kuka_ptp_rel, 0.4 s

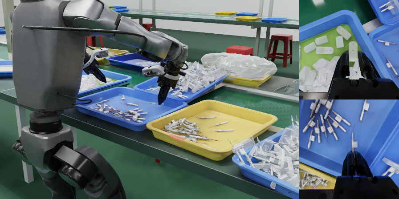R joints -56 -49 52 29 -3 -12 77, 281 -157 33, -15 28 -95, 90 44 -1, 4. L joints -27 52 -14 -18 -61 67 11, 307 146 49, 56 -28 -78, -45 -90 1, 20. Camera -565 -816 395, 73 61 -32, 64 -77 0

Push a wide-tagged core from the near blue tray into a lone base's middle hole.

R: PTP_REL {A1 1.10, A2 -4.24, A3 -5.63, A4 -9.56, A5 10.38, A6 12.80, A7 -2.56}
R: GRIP(0.0)
L: PTP_REL {A1 -5.69, A2 -3.58, A3 -2.75, A4 -7.15, A5 1.05, A6 8.42, A7 19.29}
L: GRIP(0.0)
